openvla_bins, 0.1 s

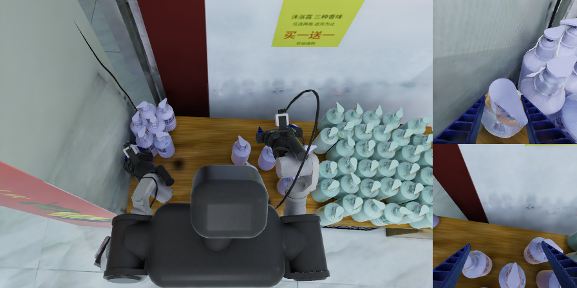R 219 -70 1218, -13 -54 83, 99 -14 6, 103. L -360 30 1362, -51 -50 70, 81 -55 20, 53. Camera 1474, 0 -34 -94

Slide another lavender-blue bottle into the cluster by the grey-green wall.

128 131 129 128 128 128 255 132 133 121 128 128 128 132
